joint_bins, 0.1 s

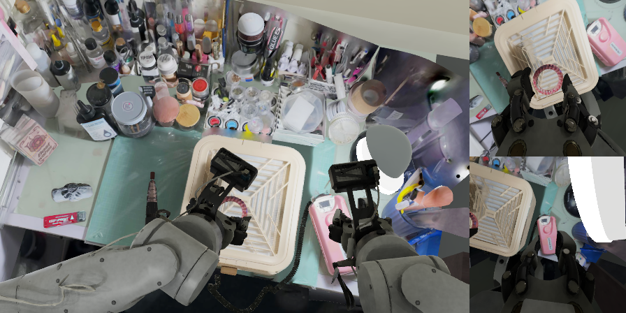R joints -35 -31 17 -126 -27 50 51, 398 -163 157, 54 15 -83, 28 -96 1, 30. L joints 54 -62 -30 -115 60 39 -72, 380 38 130, 48 -22 -85, -42 -91 0, 56. Camera 197 3 1027, 30 4 -95, 14 -99 0

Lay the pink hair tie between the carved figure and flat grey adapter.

130 122 127 133 126 128 130 66 129 131 126 128 125 125 131 86
